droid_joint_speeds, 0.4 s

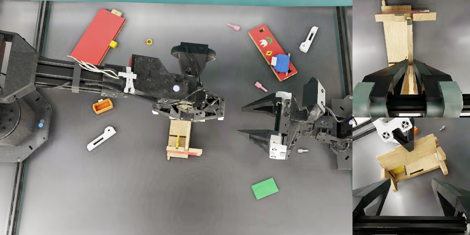R joints 13 -10 74 28 -51 7, 1 -131 123, 15 95 -26, 92 -24 -32, 60. L joints 0 22 -5 7 69 -88, 22 -2 103, 11 -5 -99, -8 -100 4, 6. Camera -173 14 812, 25 2 -97, 3 -100 -1

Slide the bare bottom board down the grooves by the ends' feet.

[0.00, 0.00, 0.00, 0.00, 0.00, 0.00, 0.00, 0.00, -0.01, 0.00, 0.00, 0.01, 0.00, 1.00]
